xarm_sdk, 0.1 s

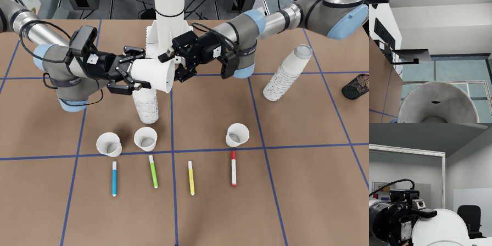R 508 -56 403, 27 96 9, 96 -27 0, 72. L 502 -31 404, 49 -87 -6, -3 -8 100, 79. Camera 840 -15 825, -41 7 -91, 6 100 5
right.set_servo_cartesian([507.7, -56.1, 402.5, -0.7, -85.1, -105.0])
right.set_gripper_position(700)
left.set_servo_cartesian([501.8, -31.2, 403.7, 93.3, -3.6, 29.2])
left.set_gripper_position(770)

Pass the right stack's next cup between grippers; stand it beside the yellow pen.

right.set_servo_cartesian([507.6, -56.1, 402.9, -0.7, -85.0, -105.0])
right.set_gripper_position(691)
left.set_servo_cartesian([507.9, -33.8, 403.7, 93.3, -3.6, 29.3])
left.set_gripper_position(772)
